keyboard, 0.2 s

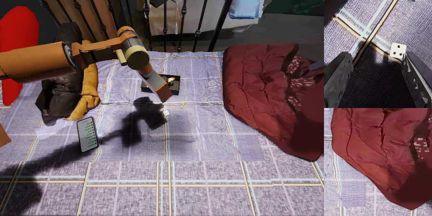R 461 259 258, 0 96 28, 100 -1 2, 84. L -5 469 297, 27 96 5, 58 -12 -81, 34. Camera 586, 0 89 45, 100 0 0

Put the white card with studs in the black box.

L> d10 f40 s13 k2 e6 j2
